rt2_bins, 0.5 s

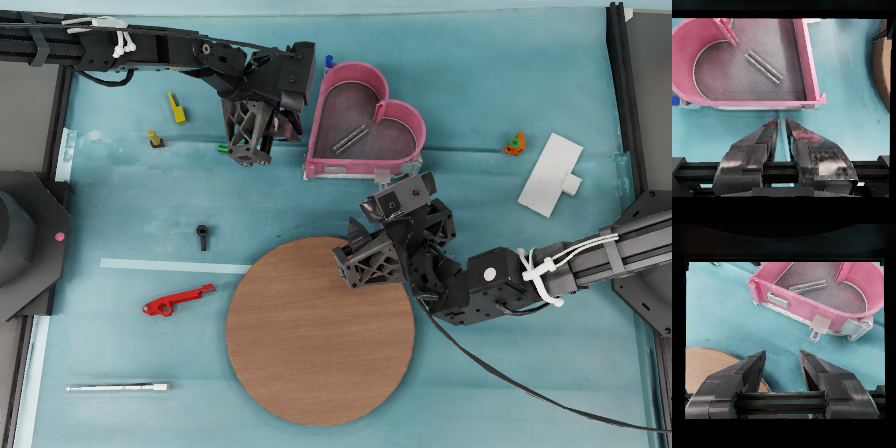R 48 -34 50, 66 37 -65, 48 -88 -2, 39. L 163 67 49, -9 -57 -81, -99 16 0, 7. Camera -184 37 815, 27 -3 -96, 2 -100 4

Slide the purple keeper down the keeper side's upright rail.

0 103 92 129 121 143 125 102 128 127 128 128 128 128 229
